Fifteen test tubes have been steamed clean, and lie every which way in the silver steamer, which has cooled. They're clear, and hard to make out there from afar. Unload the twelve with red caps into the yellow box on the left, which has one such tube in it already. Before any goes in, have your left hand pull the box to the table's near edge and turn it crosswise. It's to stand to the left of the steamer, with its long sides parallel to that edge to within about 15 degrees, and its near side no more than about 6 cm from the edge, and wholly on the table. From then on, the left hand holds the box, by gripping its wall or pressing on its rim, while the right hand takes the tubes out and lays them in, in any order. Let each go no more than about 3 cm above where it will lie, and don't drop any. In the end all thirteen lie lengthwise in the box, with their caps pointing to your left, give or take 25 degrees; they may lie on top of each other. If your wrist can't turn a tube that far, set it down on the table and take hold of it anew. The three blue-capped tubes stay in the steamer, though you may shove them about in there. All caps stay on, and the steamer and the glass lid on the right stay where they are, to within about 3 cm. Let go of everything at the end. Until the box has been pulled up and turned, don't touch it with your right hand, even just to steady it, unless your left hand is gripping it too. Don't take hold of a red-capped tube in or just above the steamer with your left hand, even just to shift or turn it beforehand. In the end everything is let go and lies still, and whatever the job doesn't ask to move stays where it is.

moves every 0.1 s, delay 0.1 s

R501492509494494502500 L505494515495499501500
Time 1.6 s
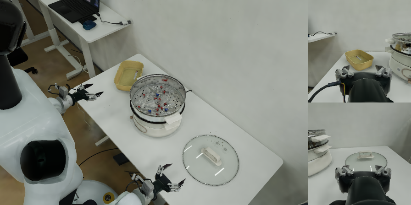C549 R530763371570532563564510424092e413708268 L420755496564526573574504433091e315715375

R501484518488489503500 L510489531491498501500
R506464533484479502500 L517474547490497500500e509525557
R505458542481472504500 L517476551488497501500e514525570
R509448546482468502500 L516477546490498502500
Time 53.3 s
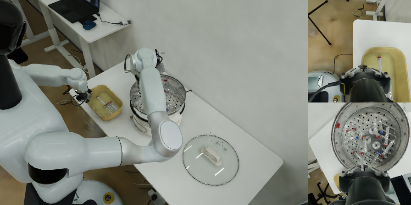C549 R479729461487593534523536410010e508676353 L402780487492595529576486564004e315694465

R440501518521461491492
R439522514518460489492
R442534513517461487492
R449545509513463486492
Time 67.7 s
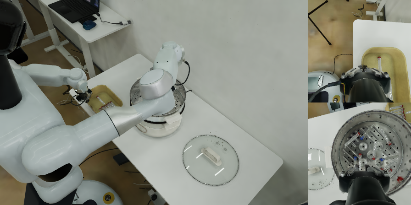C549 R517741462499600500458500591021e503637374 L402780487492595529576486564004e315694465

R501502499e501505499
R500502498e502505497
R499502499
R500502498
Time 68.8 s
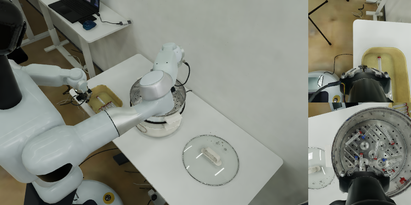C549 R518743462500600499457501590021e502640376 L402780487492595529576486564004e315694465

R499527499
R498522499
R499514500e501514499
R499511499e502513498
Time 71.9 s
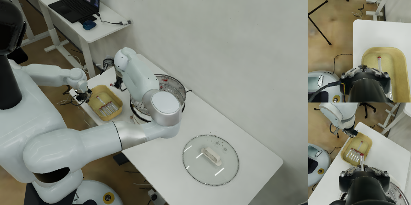C549 R451731473472589535544480587010e509653364 L402780487492595529576486564004e315694465

R464560513497517512492
R479565512495517509492
R480568511494517510492
R483565510495515509492
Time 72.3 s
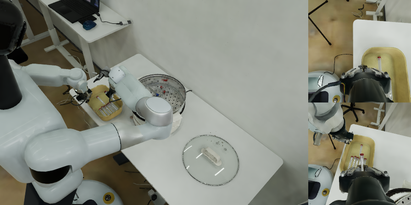C549 R439755478468586539567492574010e503667370 L402780487492595529576486564004e315694465

R483561509495512508492e477536513
R486550509497507505492e480521516
R492543508
R495529506
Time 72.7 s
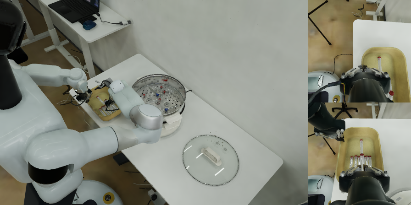C549 R434778481466585539577502563010e495680375 L402780487492595529576486564004e315694465

R496519504
R497508504501500500514
R499504502501500500508e499494506
R500502500500500500505e500492505
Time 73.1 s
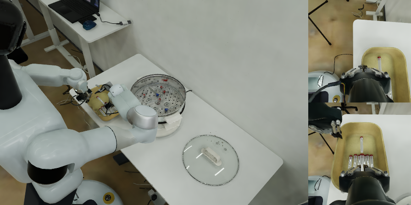C549 R433785483465585540578502563014e491683377 L402780487492595529576486564004e315694465

R503500501
R502499502
R502499502
R502499502
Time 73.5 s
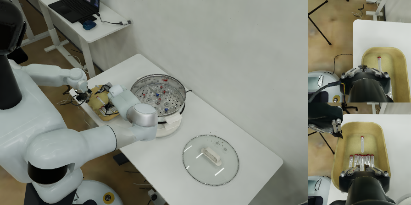C549 R433785483465585539577502563017e491682378 L402780487492595529576486564004e315694465

hold
hold
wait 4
R502486498500502501500
R504471496500504502500
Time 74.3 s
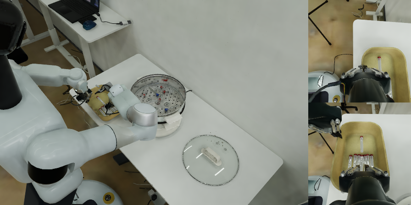C549 R433785482466585539578502563017e492681378 L402780487492595529576486564004e315694465

R508462497500512505500
R509462498499520507500
R509459497498526511500e518493477
R509454497498528514500e518491477
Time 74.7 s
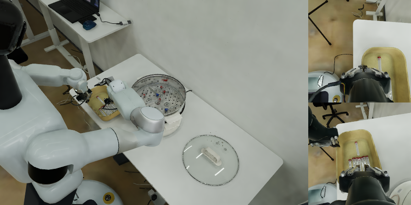C549 R436771481468584545589510544017e497680371 L402780487492595529576486564004e315694465

R518448500499531514511
R521444502498534516511
R523444502497536520508e510502476
R528442505496537521500e511492484
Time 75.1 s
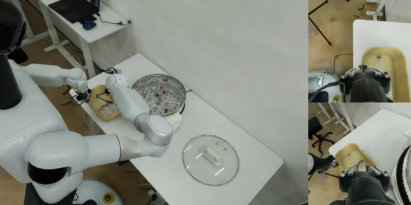C549 R443751480474579555595532498026e502680361 L402780487492595529576486564004e315694465

R540445506494537518500
R544446509494538518500
R551457508493538517500
R556465508491538516500
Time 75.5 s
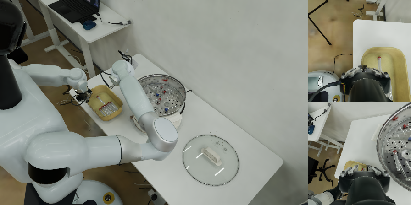C549 R457732481484579559567553447027e505678358 L402780487492595529576486564004e315694465

R563482508490540515500
R563492509491540514500e491507513
R559511506490540511493e487511517
R553523506490541510493
